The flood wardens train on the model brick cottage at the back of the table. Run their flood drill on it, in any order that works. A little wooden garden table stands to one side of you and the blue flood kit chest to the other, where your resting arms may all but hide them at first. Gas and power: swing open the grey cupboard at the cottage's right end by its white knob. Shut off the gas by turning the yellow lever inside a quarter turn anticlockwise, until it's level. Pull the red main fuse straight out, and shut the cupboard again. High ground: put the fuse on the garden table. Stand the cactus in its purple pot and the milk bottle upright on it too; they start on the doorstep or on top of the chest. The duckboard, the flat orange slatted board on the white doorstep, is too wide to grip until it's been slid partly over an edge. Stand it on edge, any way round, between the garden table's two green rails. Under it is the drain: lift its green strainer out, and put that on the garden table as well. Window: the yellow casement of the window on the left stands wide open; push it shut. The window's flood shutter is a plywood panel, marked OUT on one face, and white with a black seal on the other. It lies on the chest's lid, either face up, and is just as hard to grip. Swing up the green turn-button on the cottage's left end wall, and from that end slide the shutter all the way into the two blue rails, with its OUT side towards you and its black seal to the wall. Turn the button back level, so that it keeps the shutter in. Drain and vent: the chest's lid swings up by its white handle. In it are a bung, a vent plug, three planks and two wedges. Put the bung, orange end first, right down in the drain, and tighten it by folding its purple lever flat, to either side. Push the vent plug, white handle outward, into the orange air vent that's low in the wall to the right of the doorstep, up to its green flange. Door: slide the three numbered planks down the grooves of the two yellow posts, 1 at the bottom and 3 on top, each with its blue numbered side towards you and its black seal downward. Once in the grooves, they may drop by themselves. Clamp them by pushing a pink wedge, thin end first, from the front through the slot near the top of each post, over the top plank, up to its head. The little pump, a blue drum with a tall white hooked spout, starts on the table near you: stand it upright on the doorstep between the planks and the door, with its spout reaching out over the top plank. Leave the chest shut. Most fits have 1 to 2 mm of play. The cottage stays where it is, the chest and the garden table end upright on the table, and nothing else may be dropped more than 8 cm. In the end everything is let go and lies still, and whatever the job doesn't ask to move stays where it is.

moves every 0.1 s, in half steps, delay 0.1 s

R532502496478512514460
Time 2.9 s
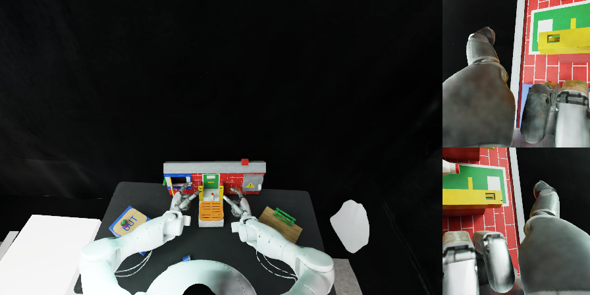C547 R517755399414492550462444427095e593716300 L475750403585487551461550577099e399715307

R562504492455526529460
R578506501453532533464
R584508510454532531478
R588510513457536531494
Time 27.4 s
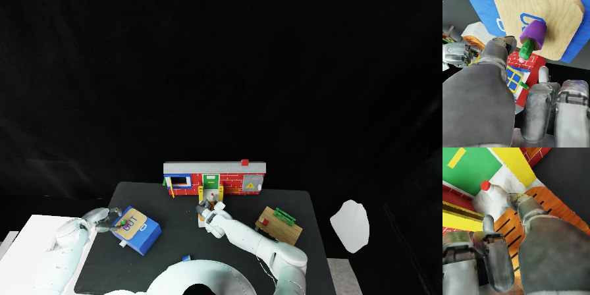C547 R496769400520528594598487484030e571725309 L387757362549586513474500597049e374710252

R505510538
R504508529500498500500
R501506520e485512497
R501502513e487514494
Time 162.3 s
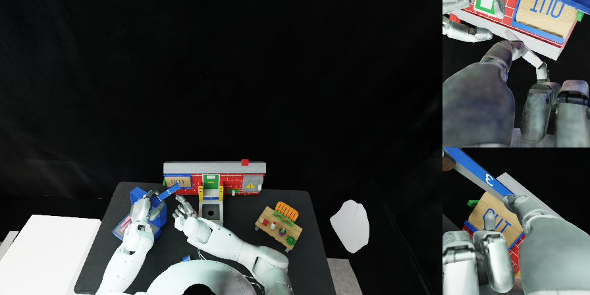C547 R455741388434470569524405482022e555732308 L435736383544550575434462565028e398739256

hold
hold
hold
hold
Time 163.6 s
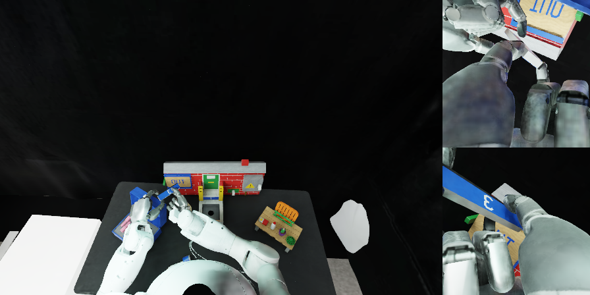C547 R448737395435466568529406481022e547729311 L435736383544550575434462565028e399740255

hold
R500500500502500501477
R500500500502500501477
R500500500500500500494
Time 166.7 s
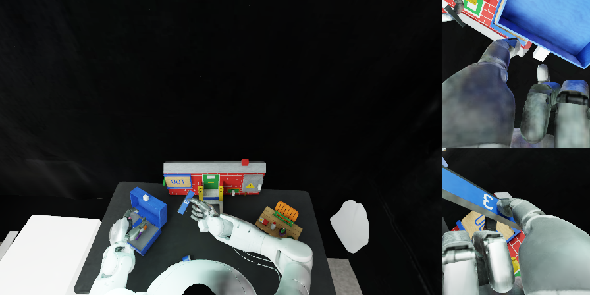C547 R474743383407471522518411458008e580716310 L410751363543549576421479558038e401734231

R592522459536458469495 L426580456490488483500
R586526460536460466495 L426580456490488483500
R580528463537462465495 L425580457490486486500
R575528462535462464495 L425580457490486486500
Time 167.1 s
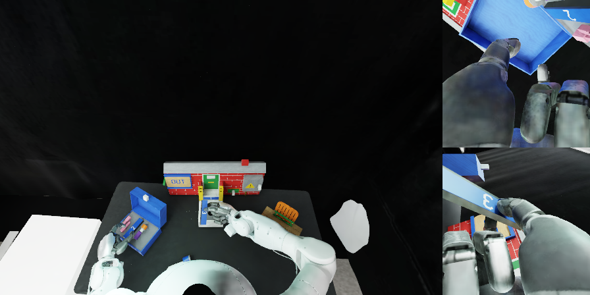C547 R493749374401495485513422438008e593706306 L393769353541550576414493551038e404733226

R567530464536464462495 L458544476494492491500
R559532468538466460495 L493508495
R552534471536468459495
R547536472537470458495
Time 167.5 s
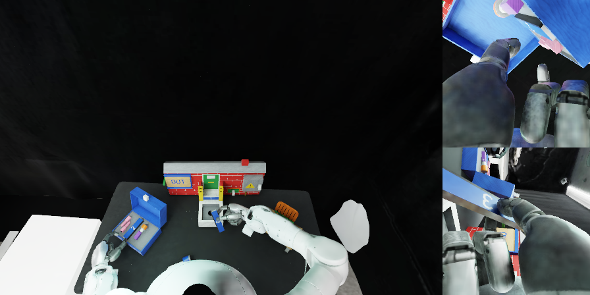C547 R506756367413533463510439422007e599698304 L388775350541550576412498548038e405733225

R538540473540474457495
R532540476540476457495
R527542480538478456495
R521544483539480454495
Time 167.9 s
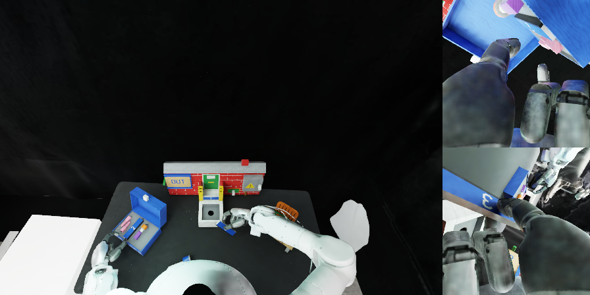C547 R514765361439570464510462408007e601693302 L388775350540550576412498548038e405733225

R515546489541482455495
R512548494543482457495
R507550497544484455495
R504550501545486456495
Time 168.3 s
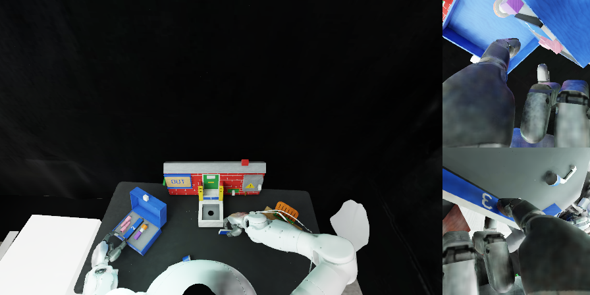C547 R517776359473595487514490401007e599691305 L388775350541550576412498548038e405733225

R501552506544488458495
R499554512546490459495
R497530505525494478495e480524515
R496504499e500514497
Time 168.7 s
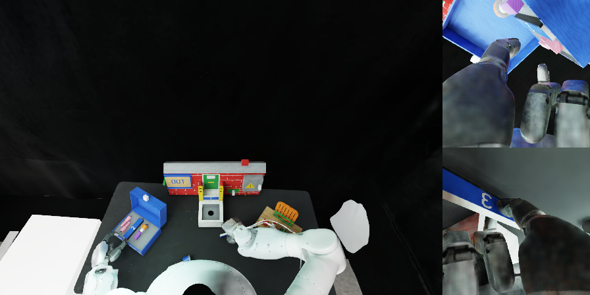C547 R517786361499599514522514403007e593693310 L388775350540550576412498548038e405733225

hold
hold
hold
R498516499491502499495
R497532498484504499495
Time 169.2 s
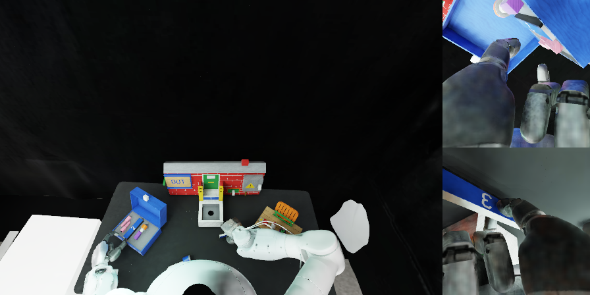C547 R517787361499599511521511403007e593694310 L388775350540550576412498548038e405733225

R497524498490502500495
R498514499
R497506500
R498502499
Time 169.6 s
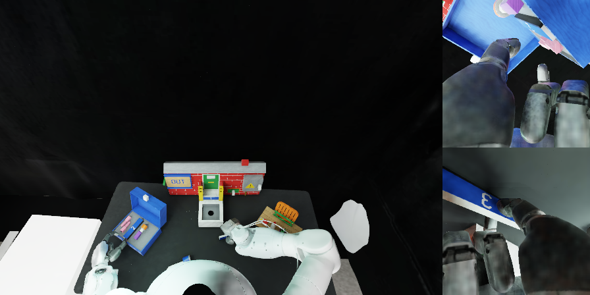C547 R516791361499600507520507402007e591696311 L388775350541550576412498548038e405733225

hold
hold
R501502498500500500521
R501502498500500500521
R501502498498500499514
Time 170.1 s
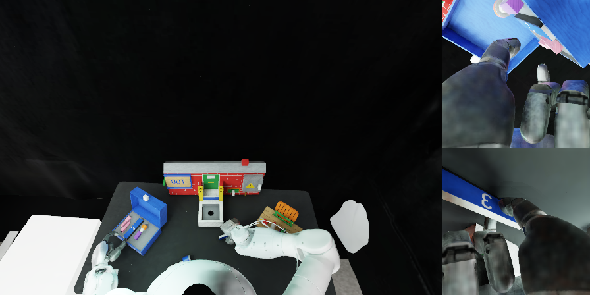C547 R516791361499600507520507402023e591696311 L388775350541550576412498548038e405733225

hold
hold
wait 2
R500464500
R500430500
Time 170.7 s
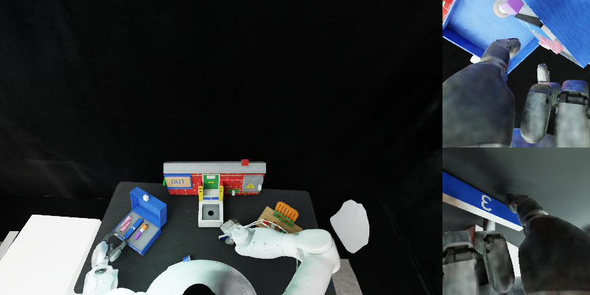C547 R516788360500600506520506402024e592695311 L388775350541550576412498548038e405733225

R500456503
R500490503
hold
hold
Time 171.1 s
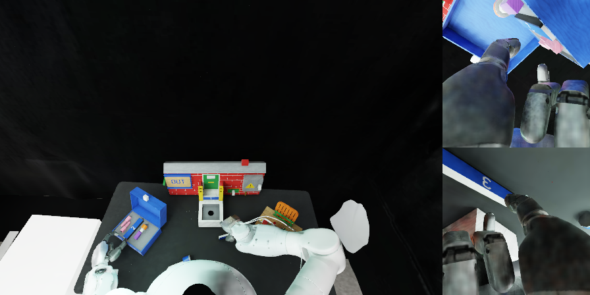C547 R516782361500600506520506402024e594692310 L388775350541550576412498548038e405733226

L507520507
L514538515
L513534516
L509526516501498498500
L503516510
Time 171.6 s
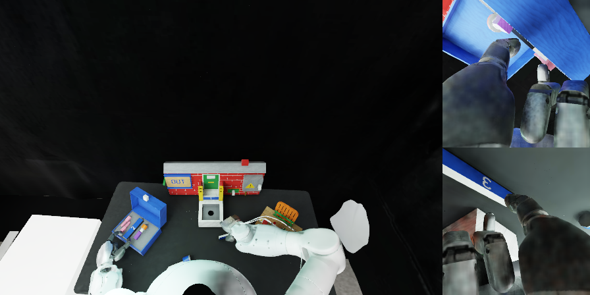C547 R516782361500600506520506402024e594692310 L391782353541550577412499548038e406736229

L501508506
L500504503
hold
hold
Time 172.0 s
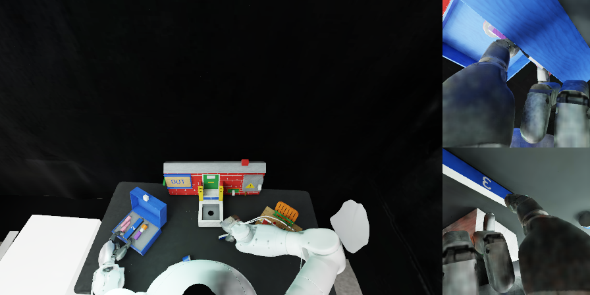C547 R516782361500600506520506402024e594692310 L391784354540550577412499547038e407737231

hold
L500500500500500500481
L500500500500500500481
L500500500500500500492
L500500500500500500492
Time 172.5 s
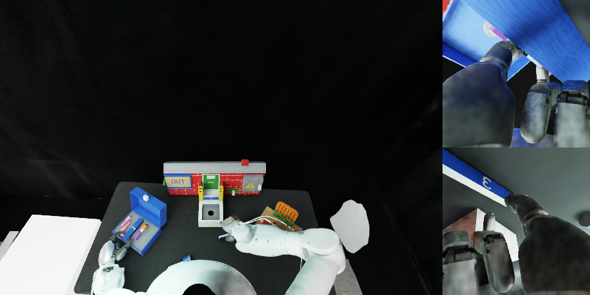C547 R516782361500600506520506402024e594691310 L391783354540550577412498547028e406737230

L500500500500500500492
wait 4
R487452508491502506500 L500472500
R474402516484504513500 L500442500
R466388525480502515500 L509418501503522507490
R461392529477502516500 L519400501505544511490
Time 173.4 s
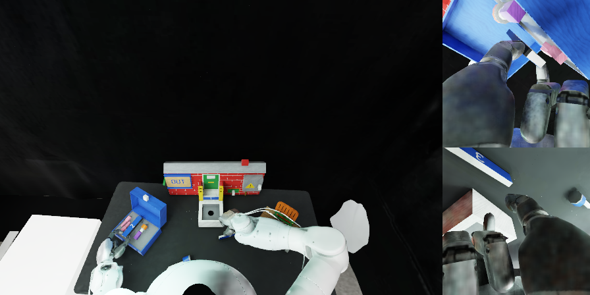C547 R511766364492600494518496402024e594686311 L392772354545550574416496553028e402733229

R453400536473504518500 L532394503510554514490
R445406540470504518500 L545394505516558516490
R433416546470508523500 L564406506522554520490
R427426552469510527500 L580418507529550525490
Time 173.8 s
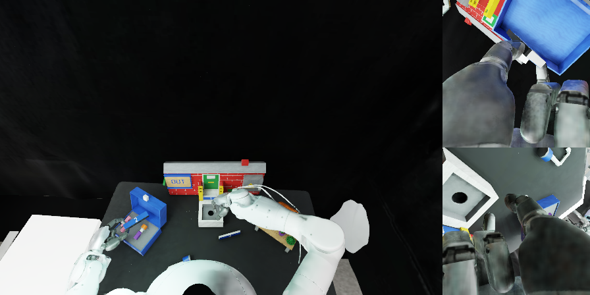C547 R500745373476593473515476404024e586681316 L402749355566549557446478581028e391725231

R416442554468510531500 L596440513533544530490
R406454554467512533500 L608458520535540534490
R399484544464506534500 L613474530536536532490
R393510535464500534500 L612486539537532531490
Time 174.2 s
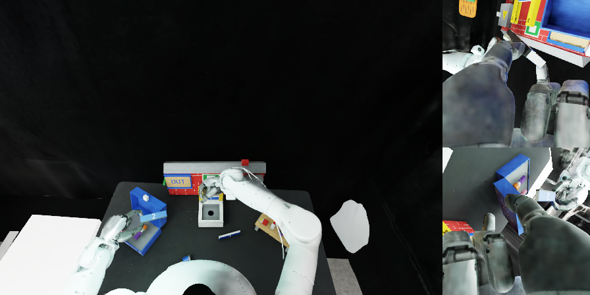C547 R480735385451574453517455412024e571683324 L425740359570553548482447583028e386724242

R438510515480498518500 L605494552535528527490e488512594
R483502500 L603502562534526524490e499516607
L597504570536526522490
L593504577535528520490
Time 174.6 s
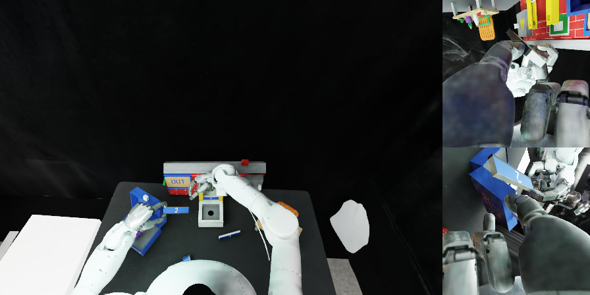C547 R472737387446565447521449416024e559688327 L448741372569554548511426567028e386728260

L552498544520516509490
L513494509e497492518
Le488488504
hold
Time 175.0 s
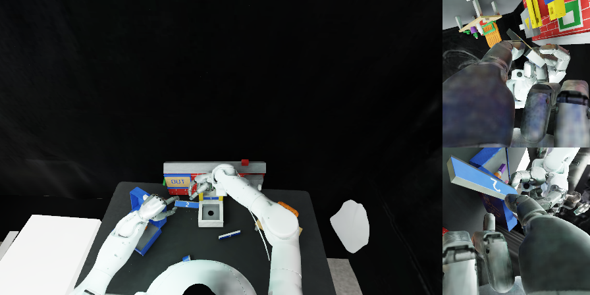C547 R472737387446566447521449416024e559688327 L455741378570552548519421559028e390731271

hold
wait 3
R486520485
R473538469502498501500
R476536471
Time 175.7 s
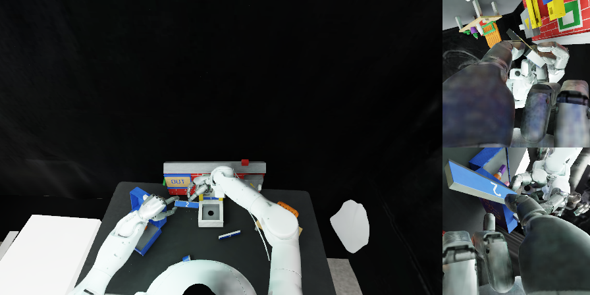C547 R469741384446566447522450416024e559690327 L455741378571552548519421559028e390731271

R479530478
R488516489
R497504498
hold
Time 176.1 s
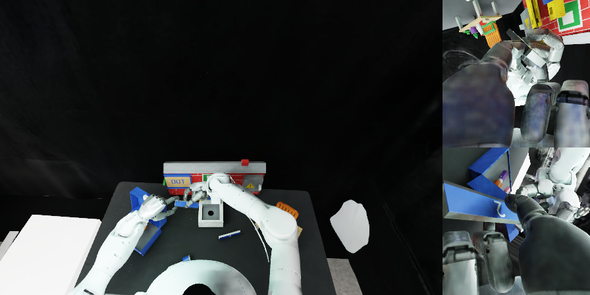C547 R466744381446566447522450416024e559692327 L455741378571552548519421559028e390731271

hold
R502500501500500500474
R502500501500500500474
R500500500500500500494
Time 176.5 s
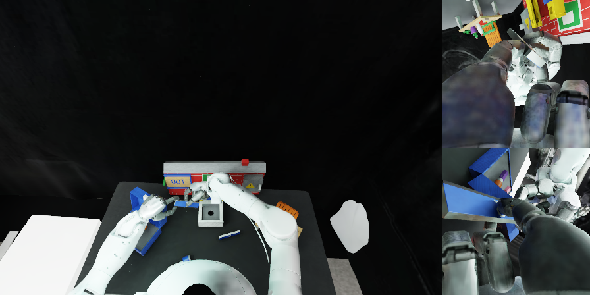C547 R466744381446566447522450416008e559692327 L455741378571552548519421559028e390731272

R500500500500500500494
R500500500500500500494
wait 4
L500500500500500500519
L499500502500500500519
L500500500500500500511
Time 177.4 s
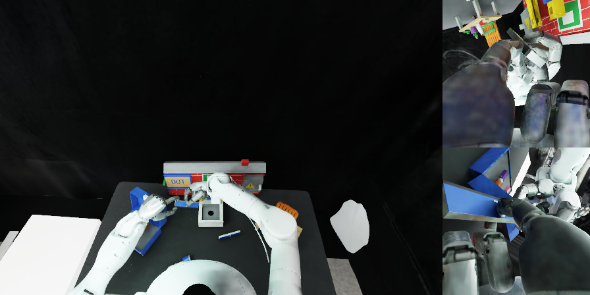C547 R466744381446566447522450416008e559692327 L455741378570552548519421559041e390731272

hold
hold
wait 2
L482486487
L464474478
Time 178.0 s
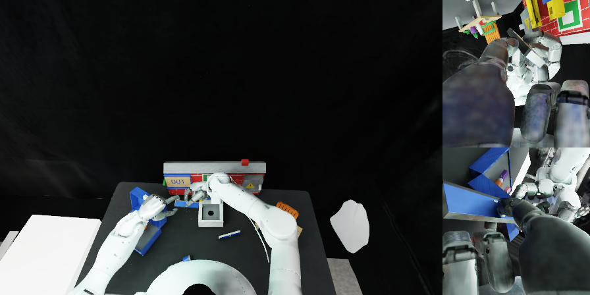C547 R466744381446566447522450416008e559692327 L453739377571552548518421558042e387728270

L460472474e452448478
L461472472e446438479
L477486484
L495498497
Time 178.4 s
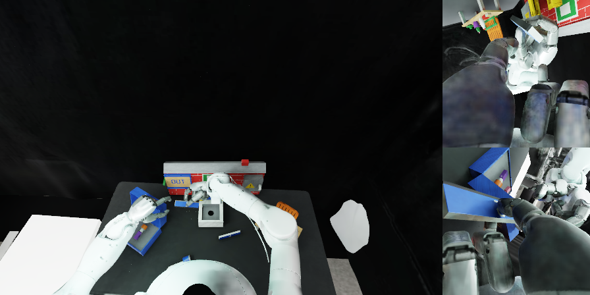C547 R466744381446566447522450416008e559692327 L446734372570552548519421559042e380721267

hold
hold
R540488533523500484494 L470528484484476489482
R582478567545500471494 L440554470470454477482
